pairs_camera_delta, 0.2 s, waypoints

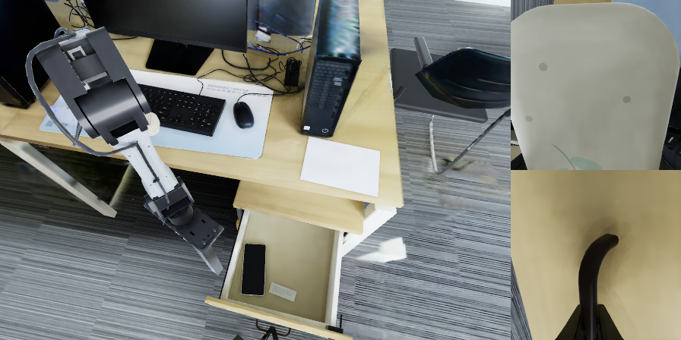R 45 458 778, 20 -44 87, 12 -87 -47, 9. L -347 -124 758, 0 50 87, -9 -86 50, 62. Camera 683, 0 -49 -87

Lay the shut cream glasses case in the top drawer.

R: grip=-9 | L: position x=+41 y=+7 z=+2 rotation rx=-0.2 ry=+2.6 rz=+3.7 grip=-10
